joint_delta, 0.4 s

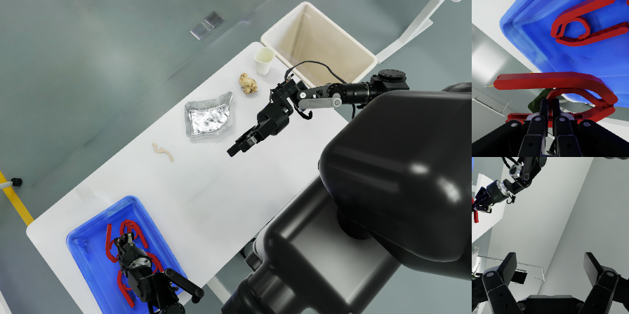R joints 32 -27 40 98 -66 35 28, 263 35 427, -2 99 16, -33 -16 93, 86. L joints 14 36 -77 -99 82 0 30, 347 446 170, 73 20 -66, -58 70 -43, 7. Camera 112 169 1121, 19 -18 -96, -67 -74 0

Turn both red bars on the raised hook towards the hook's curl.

R495496503501498502502501 L348470532631404478636493
